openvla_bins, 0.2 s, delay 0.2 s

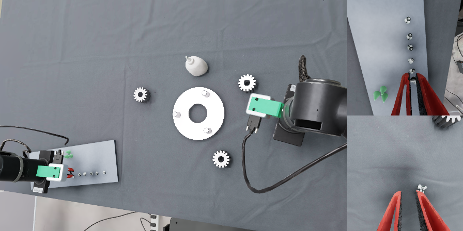R 247 6 592, 22 4 97, 27 -96 -2, 18. L -299 162 791, 55 23 80, -8 97 -23, 8. Camera 703, -36 -8 -93

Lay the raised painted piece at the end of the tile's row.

135 126 134 125 131 122 48 126 130 136 131 123 123 0
